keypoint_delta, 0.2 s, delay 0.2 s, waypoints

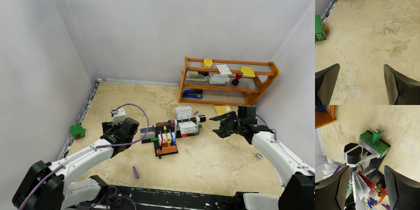R 308 683 411, -16 75 64, 29 66 -70, 58. L -212 704 380, -48 48 74, 88 26 41, 77. Camera 819, 1 79 62, 100 -2 0

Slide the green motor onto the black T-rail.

R537519462534530485562499488 L443513512472501496477490473
